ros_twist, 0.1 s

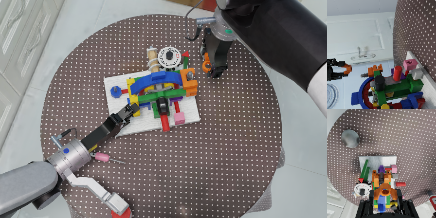R 514 -76 235, -3 11 -99, -97 -25 0, 43. L 435 82 122, 70 -70 -13, -3 15 -99, 16. Camera 123 -6 1075, 32 2 -95, 6 -100 0

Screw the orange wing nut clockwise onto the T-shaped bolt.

right_twist: {linear: {x: -0.001, y: 0.091, z: -0.007}, angular: {x: -0.03, y: -0.04, z: 0.06}}
right_gripper: {position: 0.000}
left_twist: {linear: {x: 0.000, y: 0.000, z: 0.000}, angular: {x: 0.00, y: 0.00, z: 0.00}}
left_gripper: {position: 0.000}
